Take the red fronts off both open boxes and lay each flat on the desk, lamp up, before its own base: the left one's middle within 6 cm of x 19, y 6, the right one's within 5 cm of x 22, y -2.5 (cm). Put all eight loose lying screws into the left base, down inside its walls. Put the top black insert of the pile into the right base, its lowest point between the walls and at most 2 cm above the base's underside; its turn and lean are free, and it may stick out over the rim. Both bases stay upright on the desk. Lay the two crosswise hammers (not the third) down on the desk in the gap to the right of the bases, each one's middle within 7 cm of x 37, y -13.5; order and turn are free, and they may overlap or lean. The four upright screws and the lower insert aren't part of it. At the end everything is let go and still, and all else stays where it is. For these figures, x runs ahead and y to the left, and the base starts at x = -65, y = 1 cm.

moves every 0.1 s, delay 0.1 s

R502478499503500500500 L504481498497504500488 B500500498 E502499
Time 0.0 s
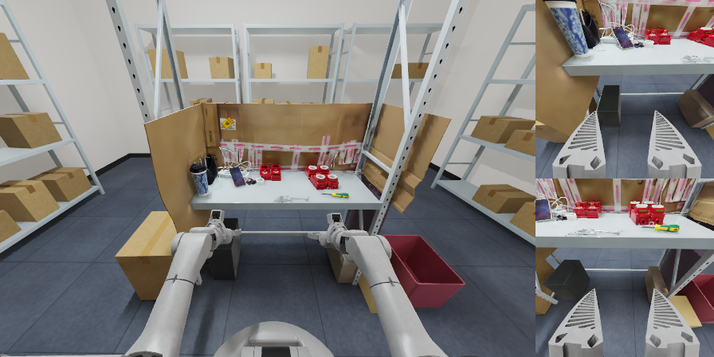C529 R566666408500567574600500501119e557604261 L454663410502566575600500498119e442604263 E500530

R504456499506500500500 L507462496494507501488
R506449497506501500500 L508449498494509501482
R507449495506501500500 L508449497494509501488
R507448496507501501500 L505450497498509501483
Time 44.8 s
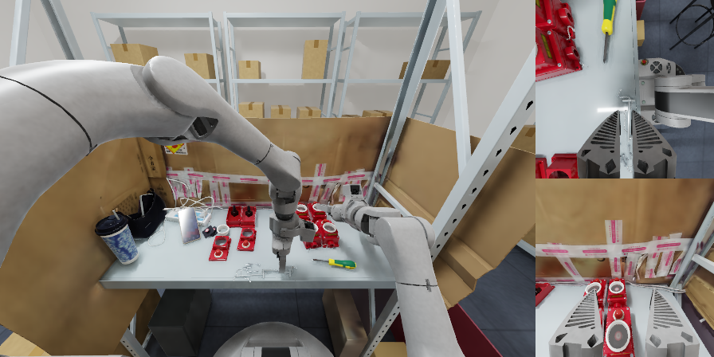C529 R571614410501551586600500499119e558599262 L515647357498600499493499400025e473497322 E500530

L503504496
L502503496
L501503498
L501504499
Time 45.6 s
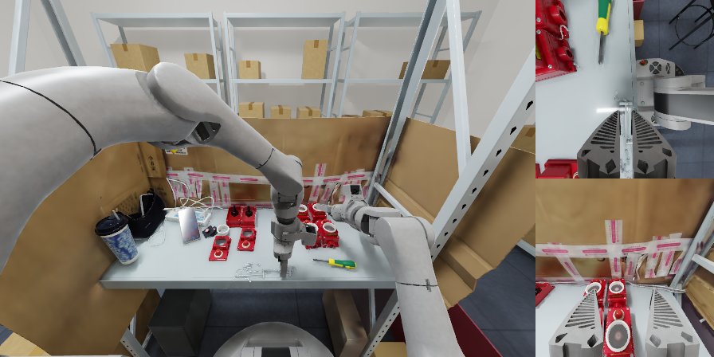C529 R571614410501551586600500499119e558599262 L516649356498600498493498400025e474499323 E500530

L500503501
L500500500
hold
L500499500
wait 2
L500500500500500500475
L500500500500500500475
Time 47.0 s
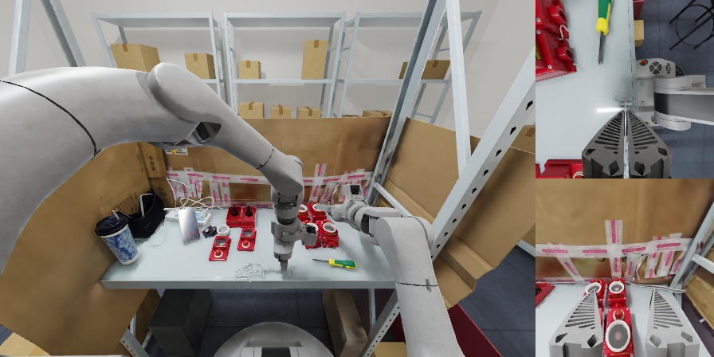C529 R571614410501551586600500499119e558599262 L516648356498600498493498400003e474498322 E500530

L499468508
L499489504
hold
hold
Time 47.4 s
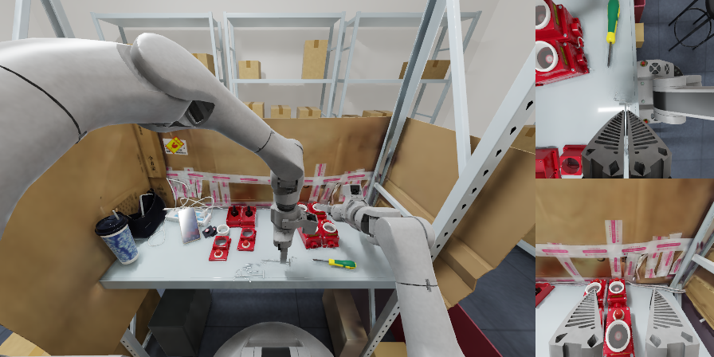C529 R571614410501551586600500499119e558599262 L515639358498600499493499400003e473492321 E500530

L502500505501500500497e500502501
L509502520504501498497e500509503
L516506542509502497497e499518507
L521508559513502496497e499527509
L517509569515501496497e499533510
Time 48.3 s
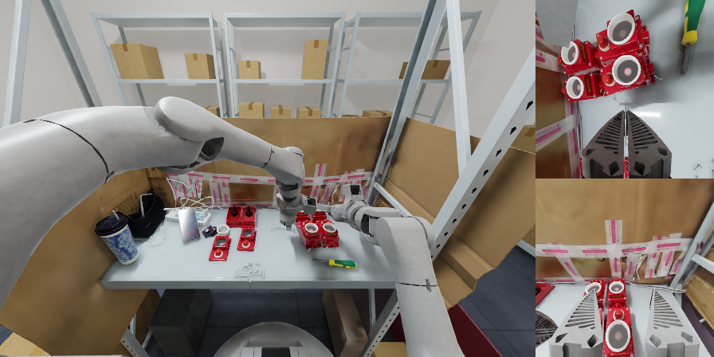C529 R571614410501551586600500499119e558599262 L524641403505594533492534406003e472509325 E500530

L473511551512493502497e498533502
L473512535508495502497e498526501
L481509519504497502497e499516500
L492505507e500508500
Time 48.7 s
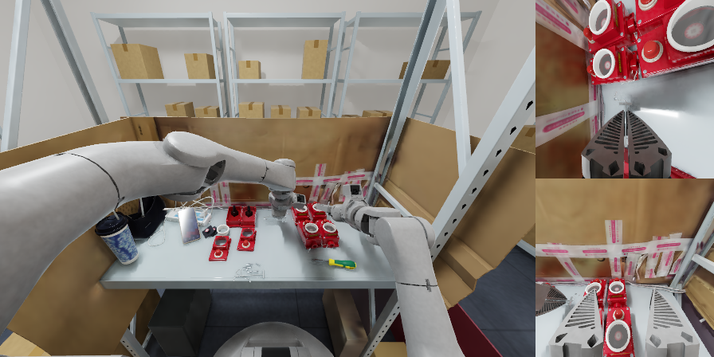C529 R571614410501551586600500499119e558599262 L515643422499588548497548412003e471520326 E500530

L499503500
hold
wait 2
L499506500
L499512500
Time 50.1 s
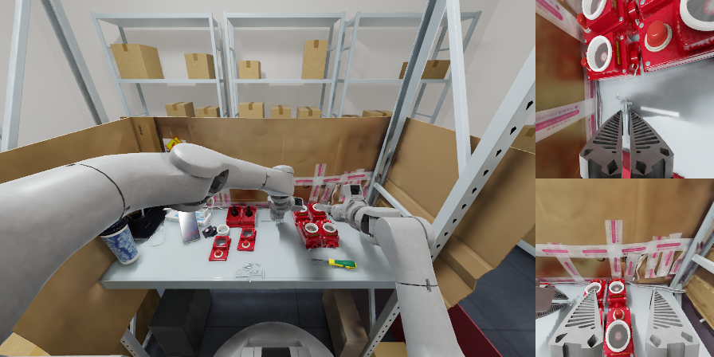C529 R571614410501551586600500499119e558599262 L513648423498588548498548412013e472524326 E500530

L501489500
L501478500
L498470495500499500528
L498467489500499500528
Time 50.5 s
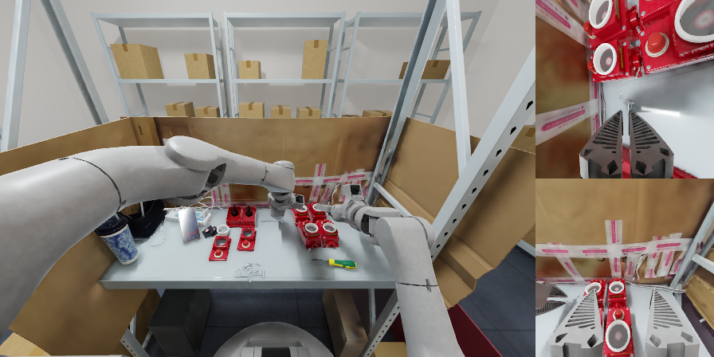C529 R571614410501551586600500499119e558599262 L514643422499588548497548412020e470521326 E500530

L497478494501499500514
L496491501
L497499501
hold
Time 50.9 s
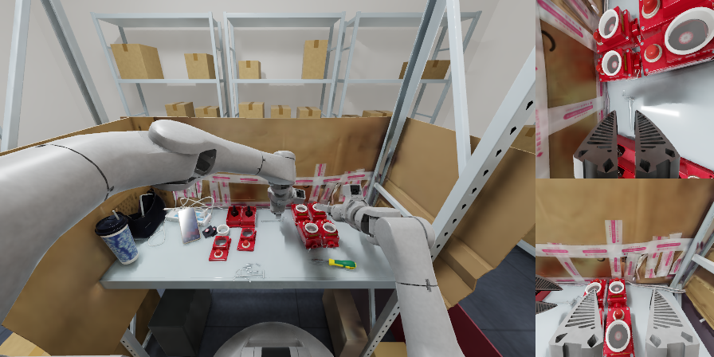C529 R571614410501551586600500499119e558599262 L514636420499587549498549413040e466515327 E500530

hold
L499501494499500500500e498497500
L499505478494500499500e494492501
L496510458489500499500e489485501
L491513438485500499500e485479501
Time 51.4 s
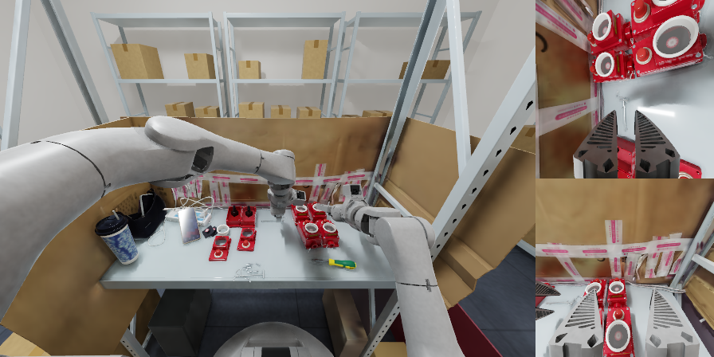C529 R571614410501551586600500499119e558599262 L514638413500590543498543410040e464513328 E500530

L484513422482500500500e481474500
L477508414481498500500e479471498
L473504412481497501500e480472497
L472499419482497502500e482475496
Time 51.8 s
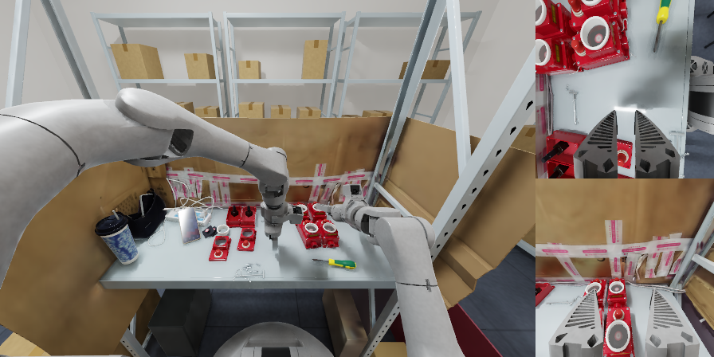C529 R571614410501551586600500499119e558599262 L508644378500599516501516401040e457503327 E500530

L476496433486497502500e485480496
L484496458491498501500e490487497
L492498486497499501500e496494498
L498499497
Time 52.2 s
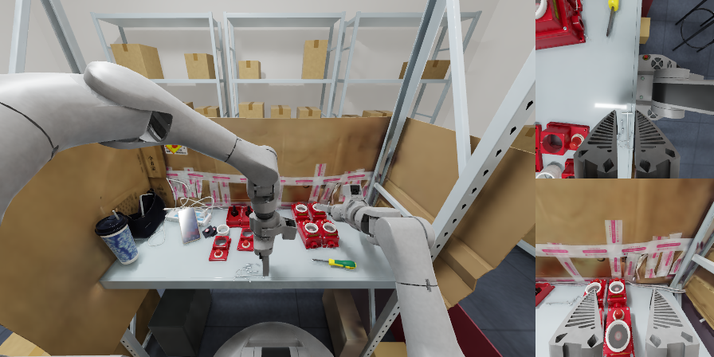C529 R571614410501551586600500499119e558599262 L500643355498600499504499400040e452497326 E500530

hold
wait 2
L499502500
L499504500
L499506500
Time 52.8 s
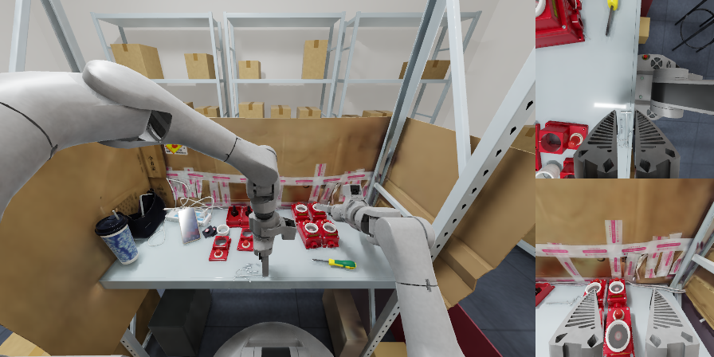C529 R571614410501551586600500499119e558599262 L500643354498600498504498400040e452496326 E500530

L498507501
L498507502
L499506502
L500506502
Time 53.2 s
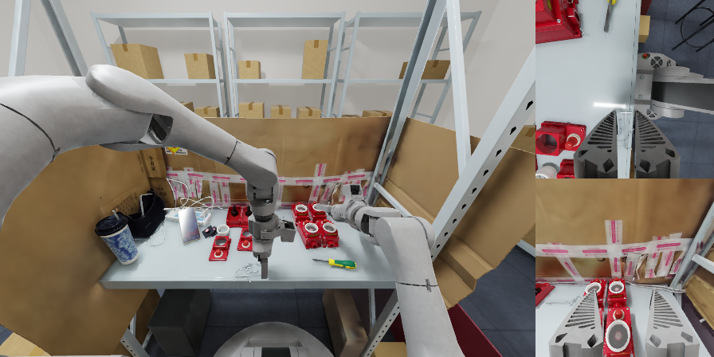C529 R571614410501551586600500499119e558599262 L499645354497600498504498400040e452498326 E500530

L500506502
L500507502
L500505502
L501504502
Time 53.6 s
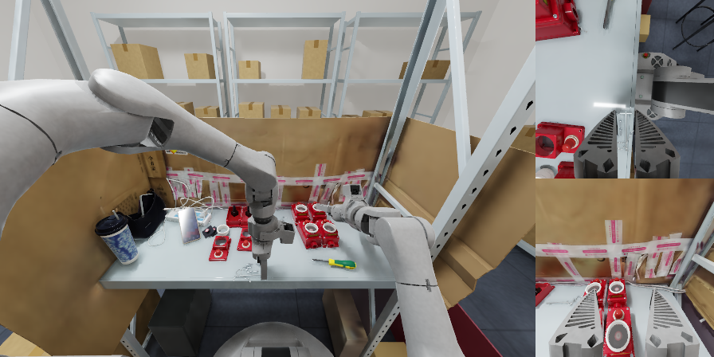C529 R571614410501551586600500499119e558599262 L498647354497600498504498400040e452499327 E500530

L501505502
L501505502
L501504502
L501504502
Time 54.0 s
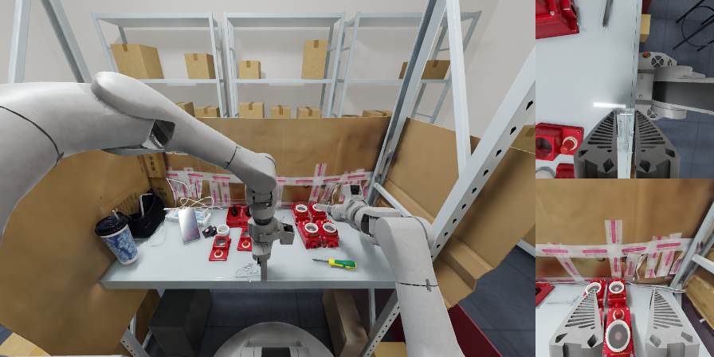C529 R571614410501551586600500499119e558599262 L498648354497600498504498400040e452500327 E500530

L501504501
L501504501
L501503502
L501503502
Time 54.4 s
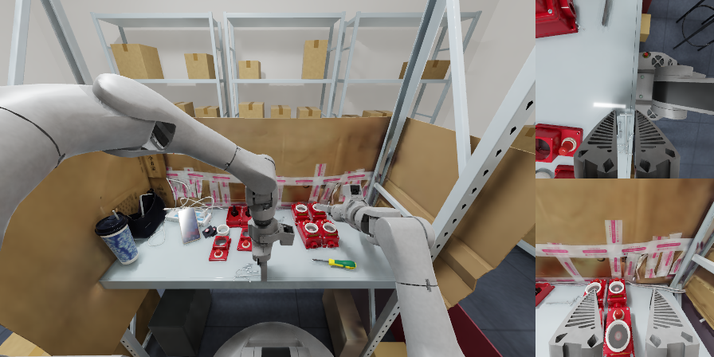C529 R571614410501551586600500499119e558599262 L498649354497600498504498400040e453500327 E500530

L501503501
L501504501
L501504502
L500500500
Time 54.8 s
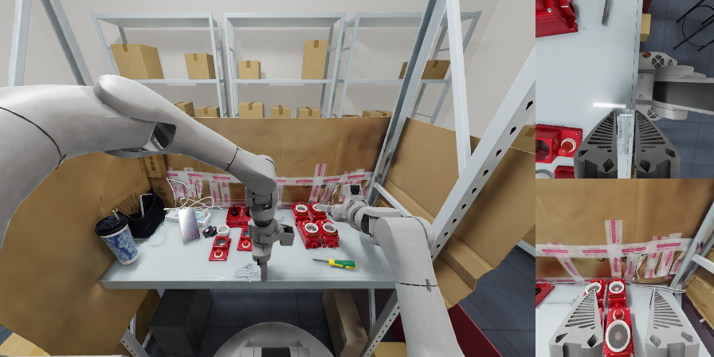C529 R571614410501551586600500499119e558599262 L498649354497600498505498400040e453501327 E500530

hold
hold
hold
hold
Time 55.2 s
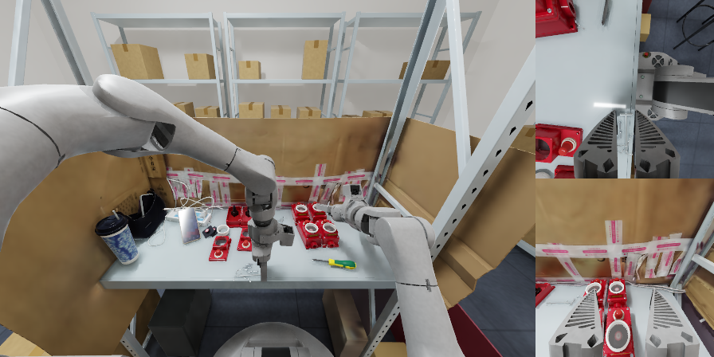C528 R571614410501551586600500499119e558599262 L498649354497600498504498400040e452501327 E500530

L501501500500500500475
L501501500500500500475
L500501500499500500489
L500501500499500500490
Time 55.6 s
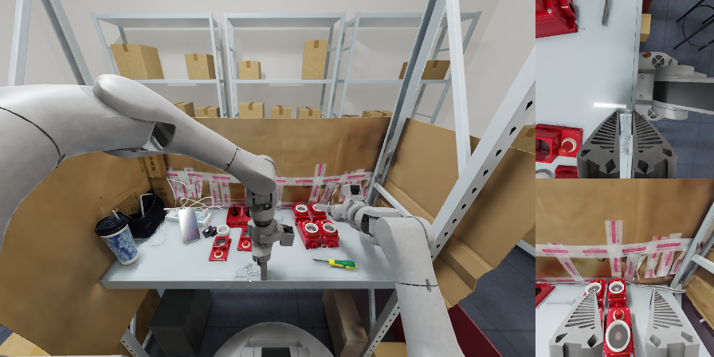C528 R571614410501551586600500499119e558599262 L498649354498600498504498400026e453500327 E500530

L500500500500500500490
L500496500
L500492500
L502478501
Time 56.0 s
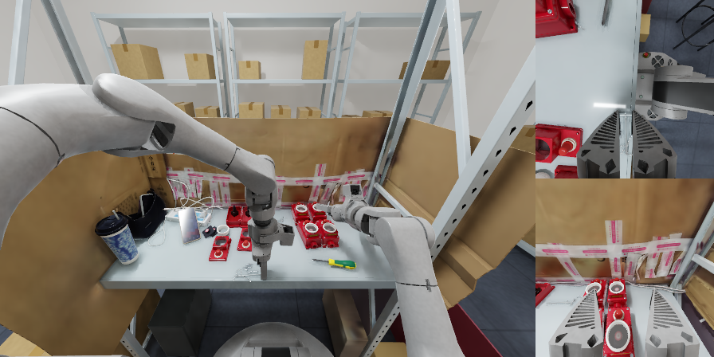C528 R571614410501551586600500499119e558599262 L498649354498600498504498400026e453499327 E500530

L503465501
L508460504
L513462506
L509477504
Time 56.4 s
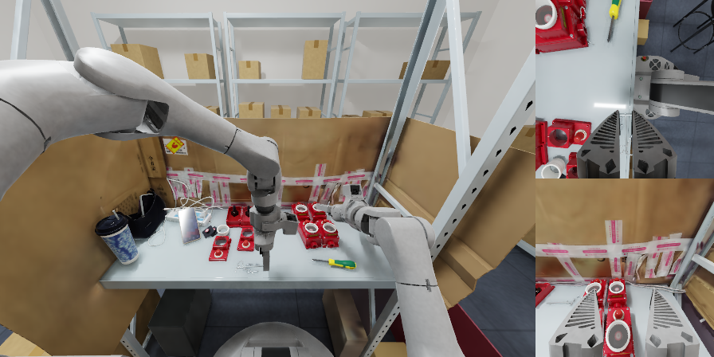C528 R571614410501551586600500499119e558599262 L501636354498600498504498400026e452492325 E500530

L502492502
L499498500
hold
hold
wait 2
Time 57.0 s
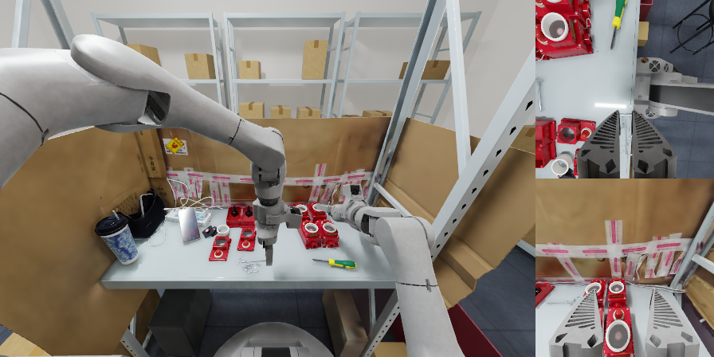C528 R571614410501551586600500499119e558599262 L503632355498600498504498400026e454490324 E500530

hold
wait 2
L502503508502500500490e502504502
L509508531507501500490e508512504
L518516559513503499490e515524508
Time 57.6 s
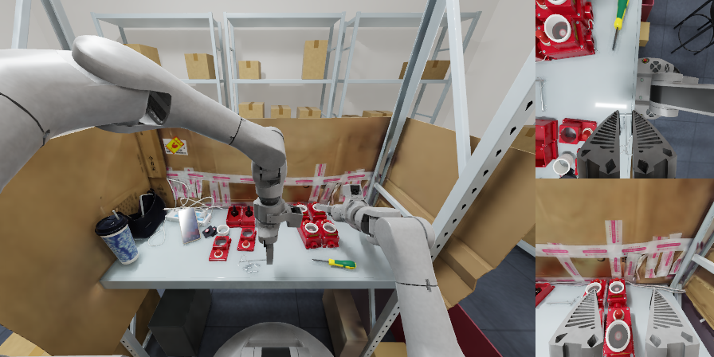C528 R571614410501551586600500499119e558599262 L504632358498600501504501400026e455491324 E500530

L525520576517503499490e521535509
L531521583520503499490e525542508
L530521580520503499490e527546505
L526519570518502500490e526545502
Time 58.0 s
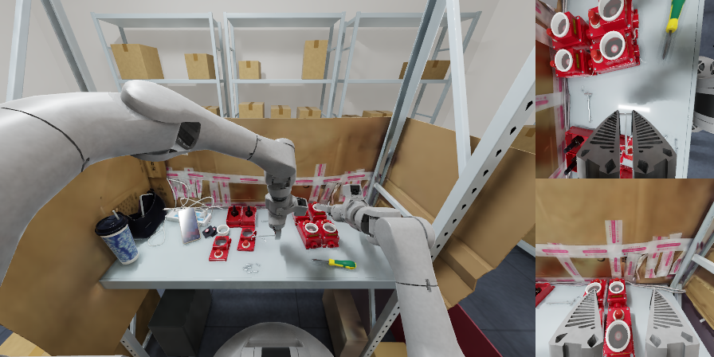C528 R571614410501551586600500499119e558599262 L513638392499596528500528404026e463503326 E500530

L520515557516502500490e523541499
L514514538512501500490e518532498
L509509521507501500490e512521498
L506506507e506510499
